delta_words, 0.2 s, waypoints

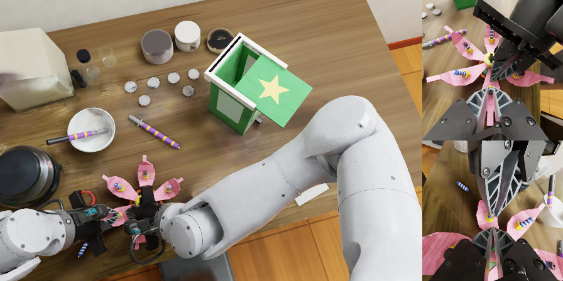R -164 828 61, -68 70 20, -10 -35 93, 0. L -193 811 50, 43 87 24, 49 0 -87, 8. Camera 870, 4 96 28, 100 -4 0

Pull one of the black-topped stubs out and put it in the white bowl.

R right 2 down 3 ccw 1 L left 2 up 12 near 1 tipaway 0 close 8
